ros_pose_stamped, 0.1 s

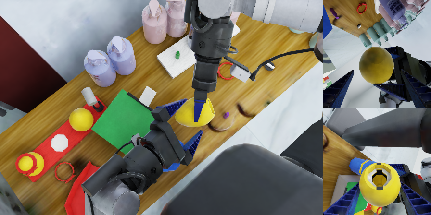R 232 -180 303, -52 53 -67, -40 54 74, 76. L 230 -155 311, 8 -92 -37, 81 -16 56, 98. Camera 173 -1 1135, 15 -14 -98, -68 -73 0
right_pose: {position: {x: 0.2320, y: -0.1796, z: 0.3031}, orientation: {x: 0.306, y: -0.861, z: -0.369, w: 0.171}}
right_gripper: {position: 0.0758}
left_pose: {position: {x: 0.2296, y: -0.1548, z: 0.3111}, orientation: {x: 0.726, y: 0.401, z: -0.226, w: 0.511}}
left_gripper: {position: 0.0984}

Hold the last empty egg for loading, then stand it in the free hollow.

right_pose: {position: {x: 0.2319, y: -0.1807, z: 0.3026}, orientation: {x: 0.306, y: -0.862, z: -0.367, w: 0.172}}
right_gripper: {position: 0.0604}
left_pose: {position: {x: 0.2309, y: -0.1730, z: 0.3009}, orientation: {x: 0.729, y: 0.399, z: -0.224, w: 0.509}}
left_gripper: {position: 0.0953}
